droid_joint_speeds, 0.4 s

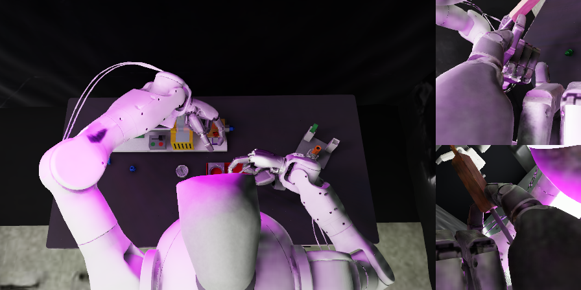R joints 8 -39 71 114 -91 30 26, 286 -36 253, -42 87 -27, -88 -46 -11, 12, tips -44 -84 196, -44 -103 196, -28 -77 98, -6 -78 91, 12 -85 82. L joints 129 -23 -46 81 -30 47 17, 377 18 300, -81 -23 -54, 58 -46 -67, 42, tips -50 71 198, -49 123 198, -26 79 99, -6 81 93, 13 87 83. Camera 22 17 1262, 35 -1 -94, -3 -100 0

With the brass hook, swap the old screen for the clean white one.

[-0.01, 0.02, -0.07, 0.03, 0.00, 0.00, 0.06, 1.00, 0.000, 0.000, 0.000, 0.000, 0.000, 0.000, 0.000, 0.000, 0.000, 0.000, 0.000, 0.000, 0.000, 0.000, 0.000, 0.00, 0.00, 0.00, 0.00, 0.00, 0.00, 0.00, 0.54, 0.000, 0.000, 0.000, 0.000, 0.000, 0.000, 0.000, 0.000, 0.000, 0.000, 0.000, 0.000, 0.000, 0.000, 0.000]
